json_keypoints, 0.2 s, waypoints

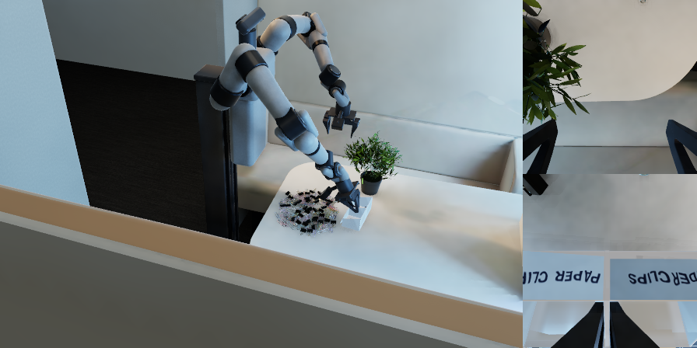R 471 -56 57, 50 -6 -87, 12 99 0, 3. L 341 192 224, -2 2 -100, -100 -3 2, 89. Base. Camera 645 -1594 1248, -28 78 -56, 94 33 0
{"right": {"points": [411.2, -49.0, 160.8, 469.3, -67.7, 56.8, 472.2, -44.4, 56.9]}, "left": {"points": [343.7, 188.8, 343.6, 286.6, 190.2, 224.8, 395.7, 193.1, 222.6]}, "base": [0.0, 0.0, 0.000]}

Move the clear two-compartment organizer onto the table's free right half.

{"right": {"points": [421.0, -67.9, 164.8, 478.4, -83.7, 60.1, 480.3, -63.8, 60.0]}, "left": {"points": [343.6, 188.8, 343.5, 286.5, 190.2, 224.7, 395.6, 193.1, 222.4]}, "base": [0.0, 0.0, 0.001]}
